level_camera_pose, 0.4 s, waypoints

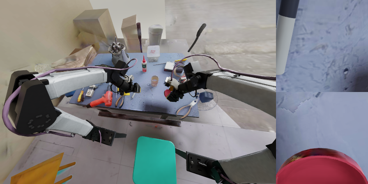R 147 489 247, -54 83 16, 44 12 89, 61. L -90 487 267, 43 90 -1, 90 -43 -8, 79. Camera 568, -10 87 48, 99 12 0
R537622312446583516544512589061 L477622317543590499590457492079

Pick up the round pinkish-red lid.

R528609312418551526534506594057 L484614318575565508565424501080
